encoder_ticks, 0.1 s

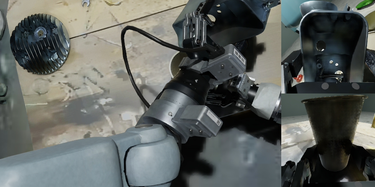R joints -24 70 -31 37 46 30 -50, 592 22 248, 36 92 -12, 93 -37 0, 58. L joints -37 -74 110 -94 -81 -9 -46, 662 -62 448, 85 -44 -29, -52 -63 -58, 89. Camera 449 -1 1067, 11 15 -98, 2 -99 -15
1775,2843,1700,2473,2576,2385,1479,58,1630,1206,3295,983,1122,1947,1525,89

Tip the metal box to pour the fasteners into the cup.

1775,2842,1700,2473,2576,2385,1479,17,1641,1207,3302,981,1149,1926,1500,48
